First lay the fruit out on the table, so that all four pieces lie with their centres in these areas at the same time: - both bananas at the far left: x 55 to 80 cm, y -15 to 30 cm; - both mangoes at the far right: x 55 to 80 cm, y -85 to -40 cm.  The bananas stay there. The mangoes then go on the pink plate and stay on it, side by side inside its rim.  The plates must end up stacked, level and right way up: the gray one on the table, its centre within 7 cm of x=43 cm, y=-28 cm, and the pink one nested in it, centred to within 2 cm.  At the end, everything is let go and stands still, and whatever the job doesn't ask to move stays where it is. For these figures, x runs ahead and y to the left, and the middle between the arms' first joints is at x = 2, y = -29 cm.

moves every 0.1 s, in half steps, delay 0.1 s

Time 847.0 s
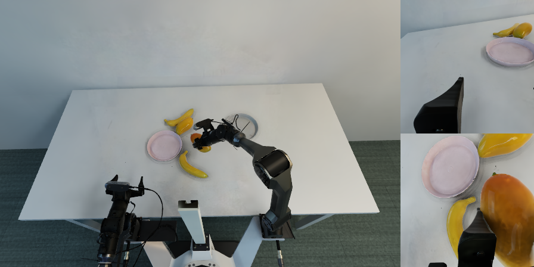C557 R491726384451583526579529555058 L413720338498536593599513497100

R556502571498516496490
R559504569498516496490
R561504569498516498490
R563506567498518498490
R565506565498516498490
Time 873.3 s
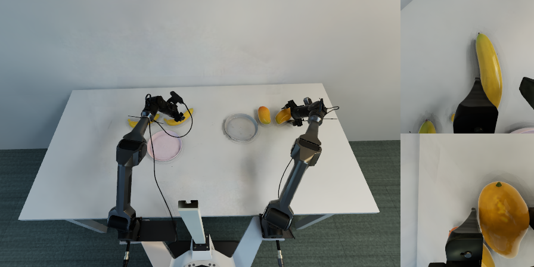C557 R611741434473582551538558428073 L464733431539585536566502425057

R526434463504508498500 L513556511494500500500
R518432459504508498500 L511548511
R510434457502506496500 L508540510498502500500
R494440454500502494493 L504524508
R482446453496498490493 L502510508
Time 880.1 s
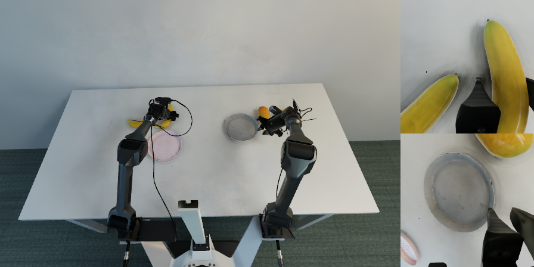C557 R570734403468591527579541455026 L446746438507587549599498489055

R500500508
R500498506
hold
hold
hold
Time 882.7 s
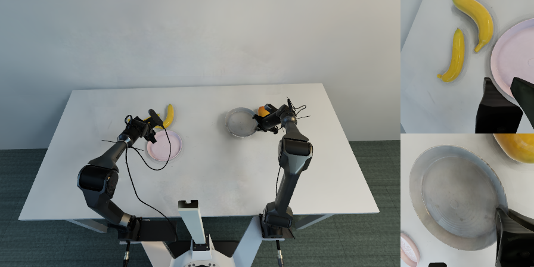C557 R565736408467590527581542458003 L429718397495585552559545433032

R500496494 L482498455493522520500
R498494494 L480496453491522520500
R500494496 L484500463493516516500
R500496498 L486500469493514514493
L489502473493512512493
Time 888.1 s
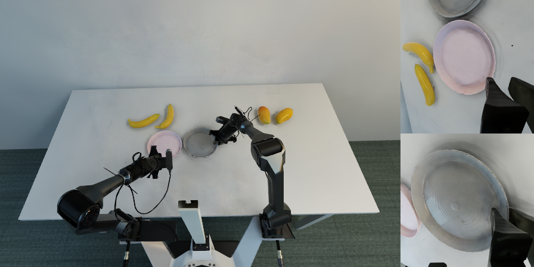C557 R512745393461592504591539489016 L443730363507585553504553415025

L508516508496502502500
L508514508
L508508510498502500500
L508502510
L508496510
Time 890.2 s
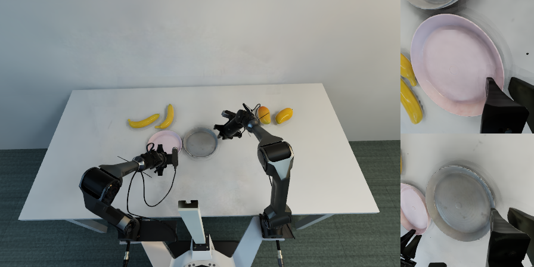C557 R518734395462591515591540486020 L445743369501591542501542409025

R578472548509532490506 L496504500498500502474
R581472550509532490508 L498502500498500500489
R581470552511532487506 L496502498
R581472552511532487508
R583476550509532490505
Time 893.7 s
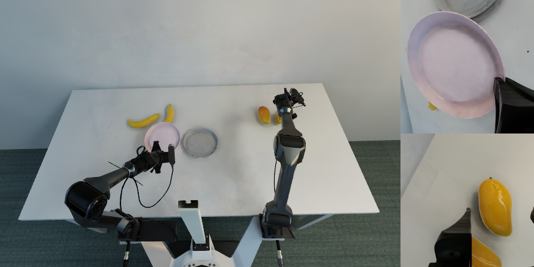C557 R605727430538584540546521413087 L445731369507584553505553416003

R512496501
R512496501
R510496500
R510496500
R508496500
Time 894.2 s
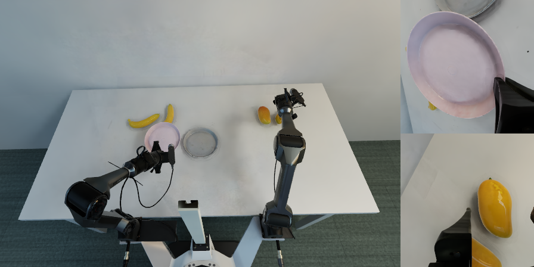C557 R606728430538583540545521413087 L445731369507584553505553416003

R506498500
hold
hold
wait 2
R504520504496496500500 L522496509498512502498
R508542510492494500500 L545494516498522504498
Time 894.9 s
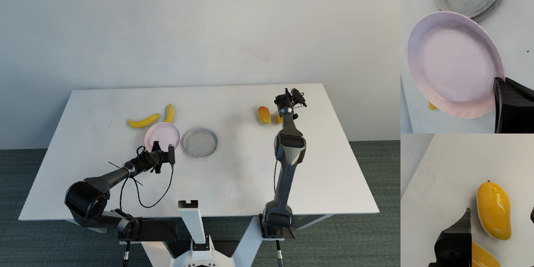C557 R607728430539583540544521413087 L445731369507584553505553416003

R511564513490492498500 L567492521498534506498
R511576515490494500500 L579492522496540506498
R507572516492496502500 L581494522496542506498
R505560516494498502500 L583496520496542506498
R503538512 L583500518496542506498
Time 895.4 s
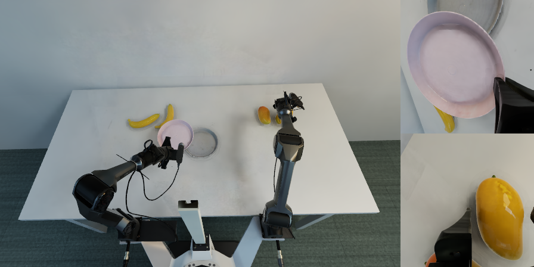C557 R610740432538585536547516413087 L458729373516586549481552416003

R498518508 L585500516496542506498
R498508504500498502460 L585506514496542506498
R498502504500498502460 L585512510496542506498
R498502502500500502460 L562530507494530506498
R496504500498500502460 L542542504492520506498
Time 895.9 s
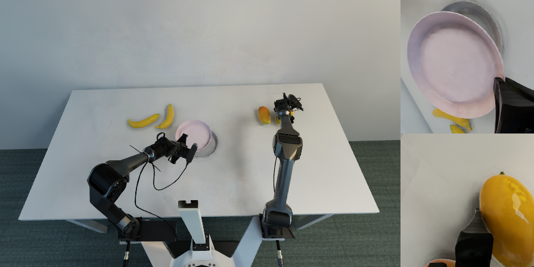C557 R610744433537586536548515413061 L474730376525588541456548424003

R496502500498500502460 L522534503492510504498
R498502498498500500460 L514518503496504502498
R498488496500500500490 L510504504
R498472496502500500490 L508500506
R500458496506500498490 L506500506
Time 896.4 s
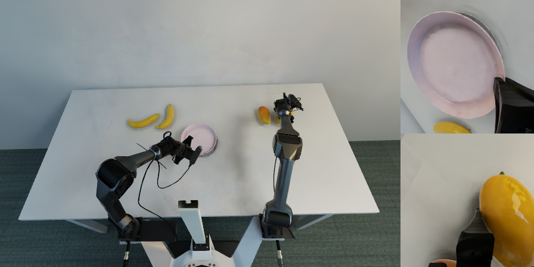C557 R610744434537586536548516414060 L478735375525590536449544426003

R500448496508500498490 L506500506
R500450496508500498490 L504500504
R500464498
R500470498
R502472498
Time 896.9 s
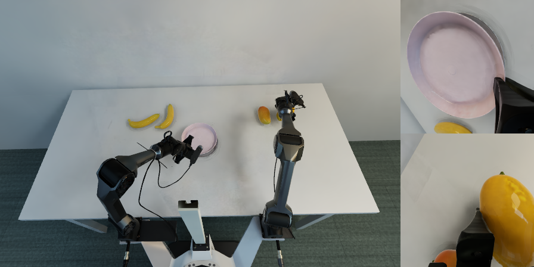C557 R610736434537584539548519414060 L478735376525590536450544426003

R502472498504500498490
R502470498
R500468498506500500490
R500470498
R502474496
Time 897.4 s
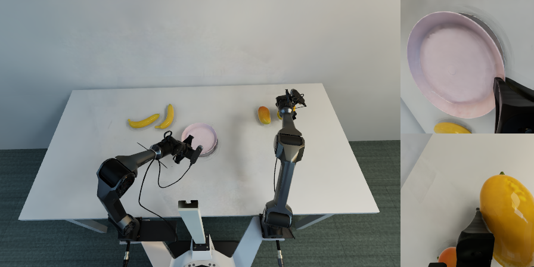C557 R610733434538583541548520415060 L478735376525590536450544426003

R502482498
R502486498
R500486498
R500486498
R500486498
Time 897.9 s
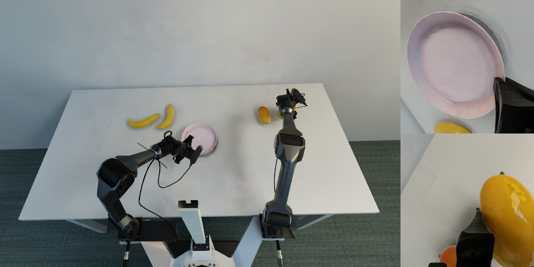C557 R610732434538583541548520415060 L478735376525590536450544426003

R500488500
R500492500
hold
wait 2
L502510498496502500498
L504518498
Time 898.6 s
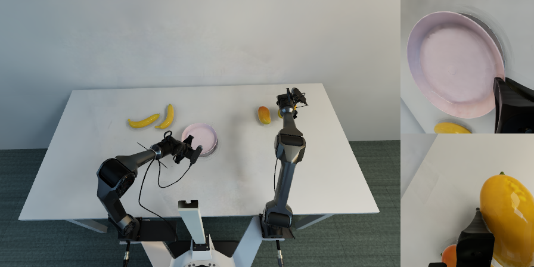C557 R610730434538583542548521415060 L478735376525590536450544425003

L504520498494502500498
L502514500
L500512504496498500498
L500514506
L498512504
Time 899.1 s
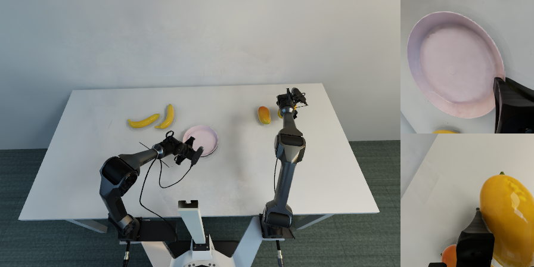C557 R610730434538583542548521415060 L480738375525591532448541425003

L496512504498498502498
L498512504
L498510506
L498506504
L498502506
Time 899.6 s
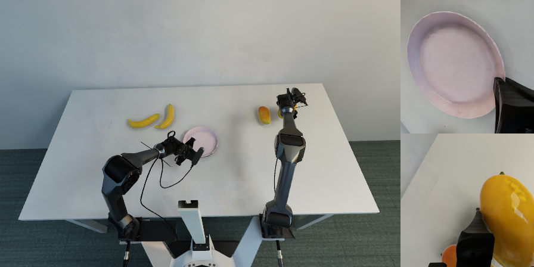C557 R610730434538583542548521415060 L480741375524592531448539424003

L498500506
L498500506
L498500506
L498500504
L498498504
L498498504
hold
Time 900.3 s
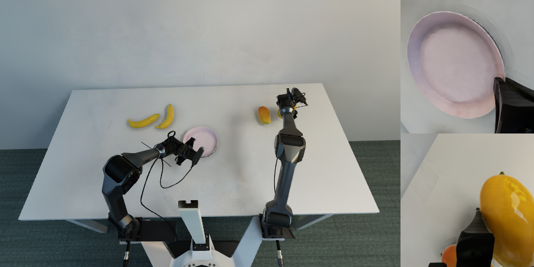C557 R610730434538583542548521415060 L480741376524592531449539424003

hold
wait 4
R478490501500492500490 L500500498498500500514
R454482504498482500490 L500500498498500500514
R430476505494472500490 L500498500498500500510
R414478508492468500490
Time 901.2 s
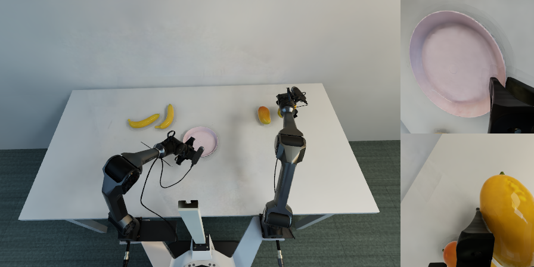C557 R608727434536582543552521417060 L479741376524592532449540424015

R406484505490464500490 L494480490502502498500
R406484503492464502490 L487460481506502496500
R408484501492464502490 L469448482506496496500
R410488496492464502490 L453446486506492496500
R410496492492464500490 L436458495502486498512
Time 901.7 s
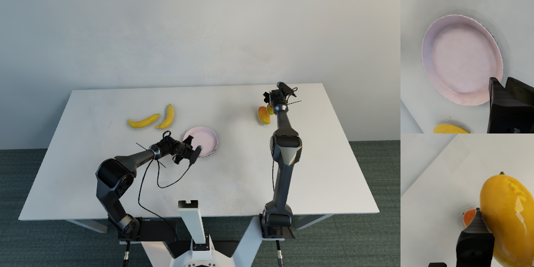C557 R589721435524584548571518432060 L477734375527589536450545426016

R408498493492464500490 L424470500500482500512
R407500491492462500490 L420480502496480502516
R407502489492462500490 L418484502496478502511
R407504487492462500490 L418484500494478502515
R407504485494462502490 L416484498494478500511
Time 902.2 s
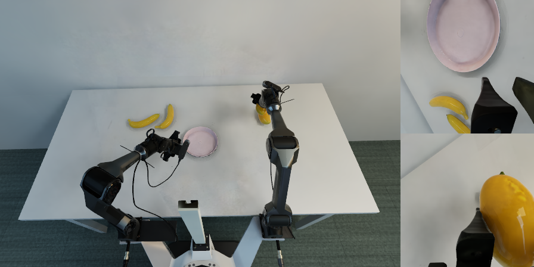C557 R573719434512586549586515451060 L463726378523588541461547421040

R407504483494462502490 L418484496494478500516
R407504481494462502490 L420484492496478500511
R407504479496462500490 L421484488496478502515
R409506476496462500490 L421484486494478502511
R409506474496462500490 L419484484494476500515
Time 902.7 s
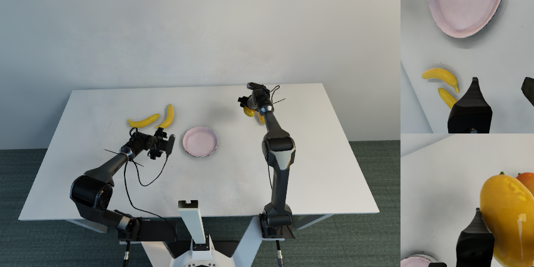C557 R554718431499588548596515475060 L446721379516588544475547415066

R409504474496462502490 L417484482494476500511
R408504470496462502490 L421484476494476500515
R410506468498462502490 L423484474494476500511
R412508464498462502490 L429484471494478500515
R412508464498460502490 L433486471494478500511
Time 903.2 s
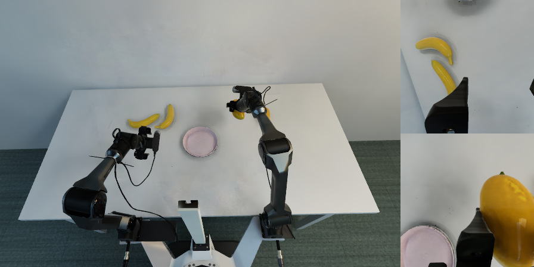C557 R538718425487588545599515501060 L429716377508589545490546412091

R412506464500460502490 L459494476496486500505
R412506462500462502490 L481502481496494500500
R414508460500462504490 L495506486
R416508458500462504490 L499506488
R418512456502462504490 L499506488
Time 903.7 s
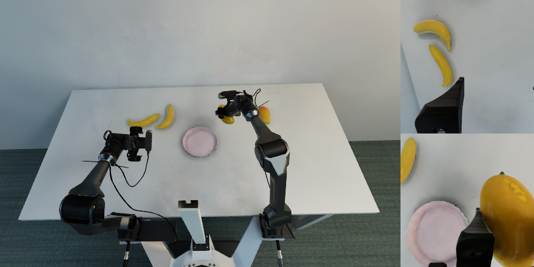C557 R521718418474589539595516528060 L422713375505589546496546411099

R418514456502462504490 L500506490
R420518456502462504490 L500506492
R422522456502462504490 L500504494
R428532456502466506490
R432542457502468504490
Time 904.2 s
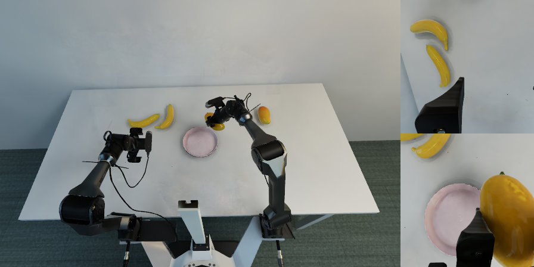C557 R506721408463588530583517553060 L422714373505589544496545411099

R444554467498474504490
R457560476496482502490
R469558484494488500490
R484560491492494498490
R490554495492498498490
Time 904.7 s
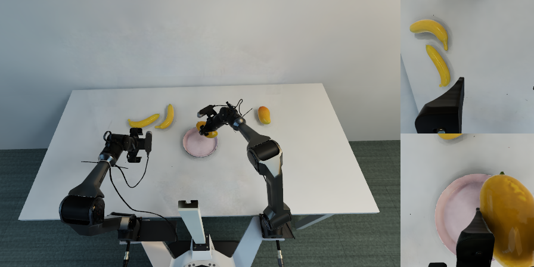C557 R497729402458588523573519566060 L422714373505590544496544411099

R492550496492500498490
R492544496492500498490
R492538498494502500490
R492526498
R492524500496500500490
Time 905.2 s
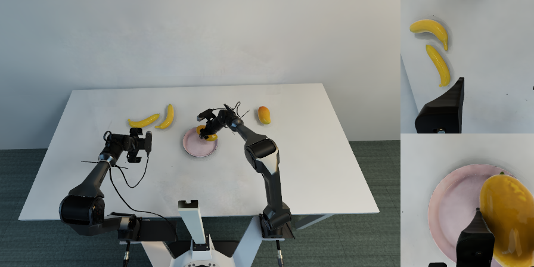C557 R497736401459589518573520565060 L422714373505590544496544411099

R492526500
R492530500496500500490
R492528498496500500490
R492522500
R492514500
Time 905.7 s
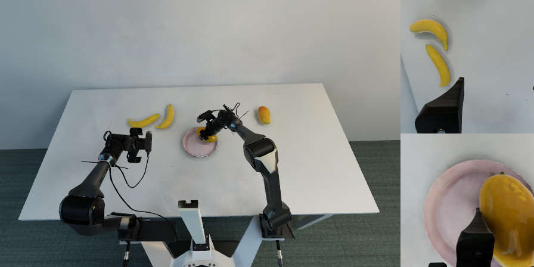C557 R497739401460590517573521565060 L422714373505590544496544411099

R492510500498502502514
R490510500498502502511
R490510500498502502508
R490510500
R494508500
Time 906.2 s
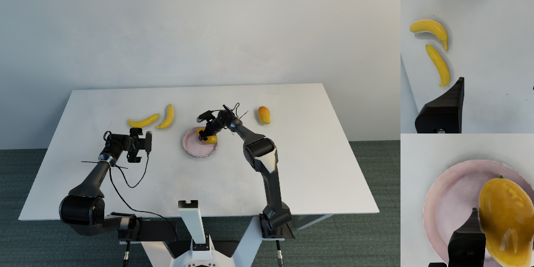C557 R497740401460590516573521565070 L422714373505590544496544411099

R496506500
hold
hold
hold
hold
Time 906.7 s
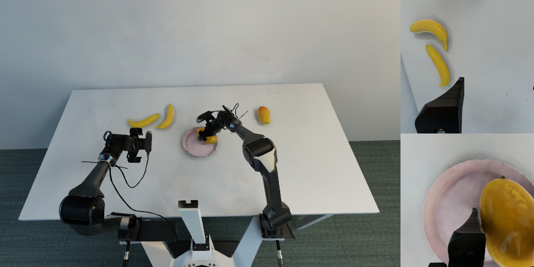C557 R496741401459590516574522564070 L422714373505590544496544411099

R508476502504500502500
R514454501508502504500
R520430501512504503500
R526416501516504505500
R541420510514510503500
R553430517514514499500
R567450529510520496500
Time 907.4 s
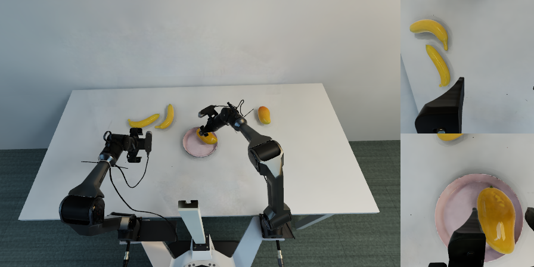C557 R499727403456586525575519564070 L422714373505590544496544411099

R578464536508522492500
R584478542505524490500
R586482546505526488500
R586484544503526488504
R586486542503526488500
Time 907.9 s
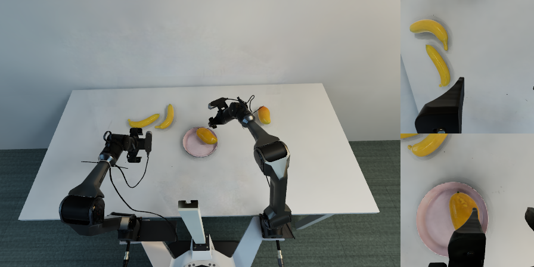C557 R512721411465587536585512552071 L422714373505590544496544411099

R588492538501526488500
R590498534499526488500
R592502532499526486500
R594502529499526486500
R594500529499526488505
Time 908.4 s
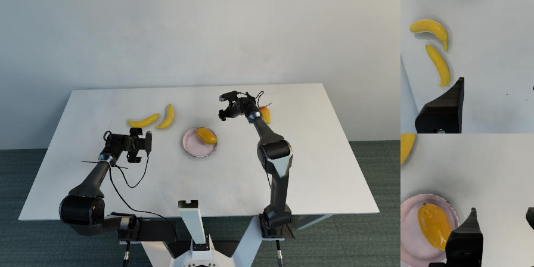C557 R528719419478587544593505536073 L422714373505590544496544411099

R595500527499526488505
R595500525499526488500
R595500521499526488500
R597500519499526486500
R599500517499526486500
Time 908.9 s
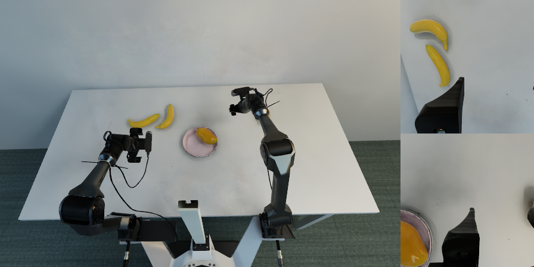C557 R543718426491587548598499520077 L422714373505590544496544411099

R599500515499526488505
R599502513499526488505
R601504511499528488506
R599504509499526488505
R572504502498518490500
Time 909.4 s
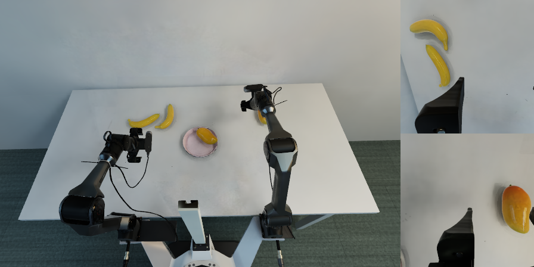C557 R560718430505587550600493503083 L422714373505590544496544411099

R562512501496516492500
R556518501496514492500
R556522501496514492500
R548518500496512492500
R536518498496508494500
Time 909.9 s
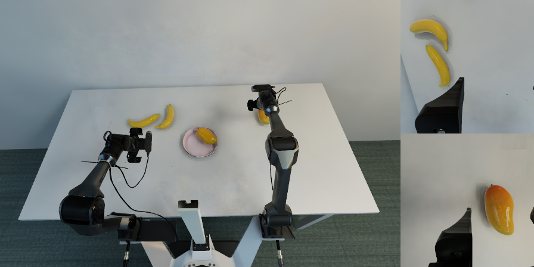C557 R572721432515587548599488491086 L422714373505590544496544411099

R528518499496506496500
R524518499494504496500
R522518499494504496500
R522516497494504496500
R522516495494504496500
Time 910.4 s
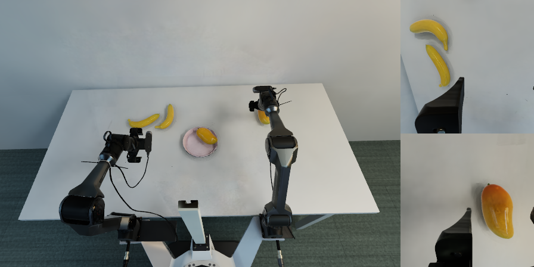C557 R575724433516587546599487489086 L422714373505590544496544411099

R524518495494504496500
R522512495496502496500
R520508495
R518502493
R516500493
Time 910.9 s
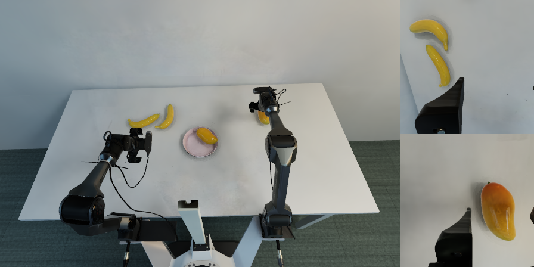C557 R576727433517588544598487488086 L422714373505590544496544411099

R516502495
R516502495
R514500495
R510502496
R504502496
R502502496
R500502496
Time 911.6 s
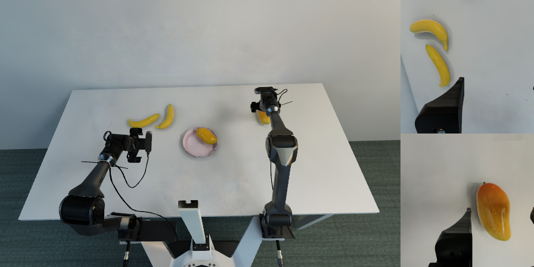C557 R578727433518588544598486488086 L422714373505590544496544411099

hold
R506524500496504500500
R512544503492506500500
R516564507490506500500
R519574511490506500500
R515564511492506500500
R513552513494504500500
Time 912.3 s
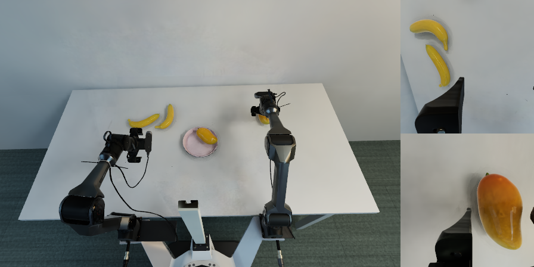C557 R580739433520591537598484486086 L422714373505590544496544411099

R509528512
R504512510
R502502508502500500460
R500496508502500500460
R500496508502500500460
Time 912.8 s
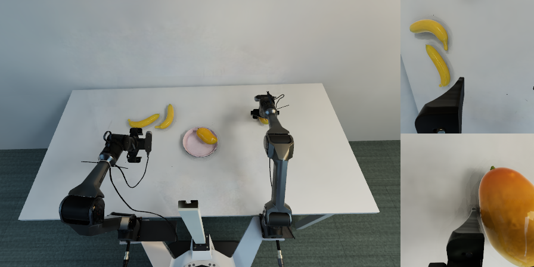C557 R581745433520592534598484485066 L422714373505590544496544411099

R500496506502500500460
R498496506502500500460
R498496506502500500460
R500482506504500500490
R500466504506500500490
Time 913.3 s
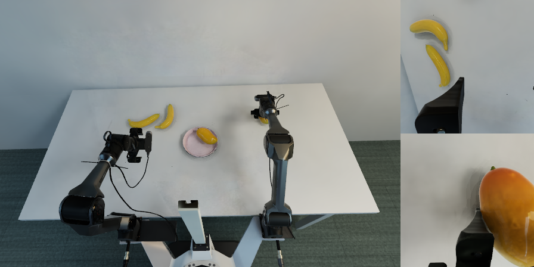C557 R582745434520592534598484485060 L422714373505590544496544411099

R498448502510500500490
R500430502514500499490
R500422500514500499490
R500424500514500499490
R500448500510500500490
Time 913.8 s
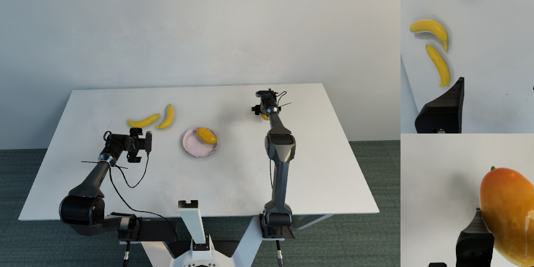C557 R581736434520590539598484485060 L422714373505590544496544411099

R500472498
R500490498
R502494498
R502494500
R500492500
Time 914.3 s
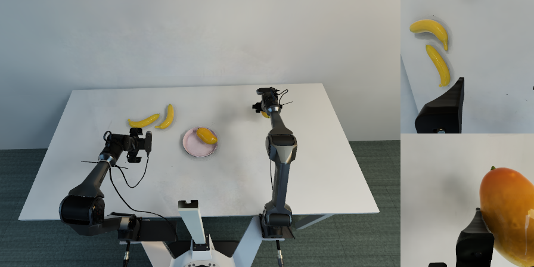C557 R581731434521588542598485484060 L422714373505590544496544411099

R500494500
hold
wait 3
R476492501500496500490
R454482500500494500490
R432474497498490500490
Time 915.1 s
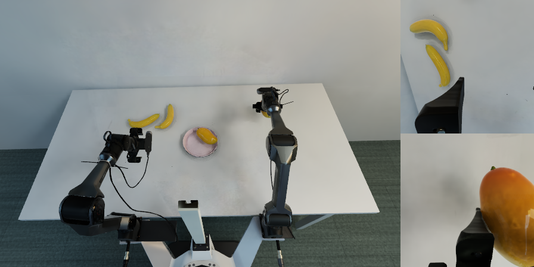C557 R581729434521588542598485484060 L422714373505590544496544411099

R416470492498488502490
R409470490496486502490
R411470488498486500490
R411474486496486500490
R411476484496486502490
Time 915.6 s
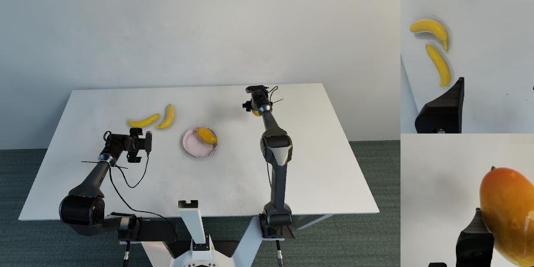C557 R565725433517589543599485493060 L422714373505590544496544411099

R413480482496486500490
R413482480496488500490
R413484476498488500490
R413486474498486500490
R415488472496486500490
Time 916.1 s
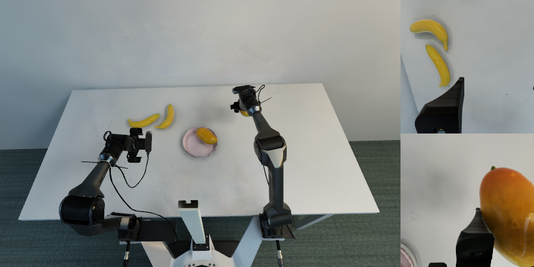C557 R548721430512589543599485503060 L422714373505590544496544411099

R416496468494486500490
R418500464494486498490
R418498462494486498490
R420500460494486498490
R420500458494486498490
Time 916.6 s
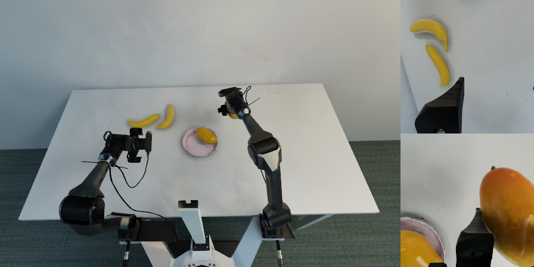C557 R532719424508590543598485513060 L422714373505590544496544411099

R422502454494486498490
R424502452496486498490
R425502450496486498490
R425502450496486498490
R427502450496486498490
